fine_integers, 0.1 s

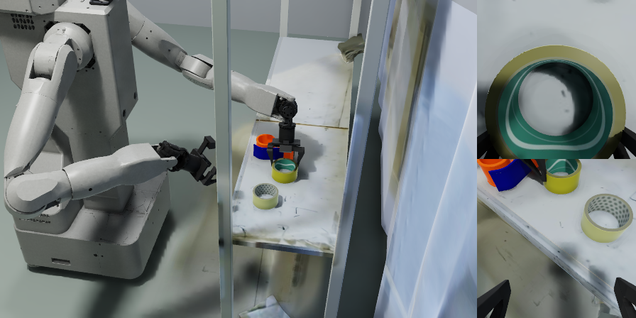R 483 -182 131, 60 51 -62, 65 -76 0, 89. L 700 19 35, 3 -34 -94, -100 -8 0, 89. Base. Camera 845 -1697 1372, -14 78 -61, 98 18 0
48282,-18173,13061,-24205,-8941,-11736,8876,70029,1944,3468,21174,-19562,3690,8860,0,0,0

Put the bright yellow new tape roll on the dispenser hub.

48289,-18182,13068,-24208,-8943,-11758,9000,69451,1139,5327,21022,-19588,3557,4805,-1,0,1
